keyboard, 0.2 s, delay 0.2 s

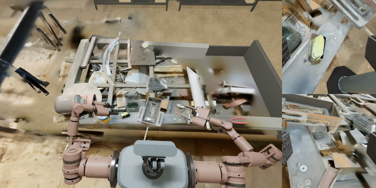R 353 1156 560, -78 35 52, 43 -29 85, 82. L -232 1148 572, 76 62 21, 47 -30 -83, 82. Camera 1318, -1 84 54, 100 1 0

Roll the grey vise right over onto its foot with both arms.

R> a28 f16 s23 i8 e4 l7 L> d31 f11 s11 k7 q7 l9
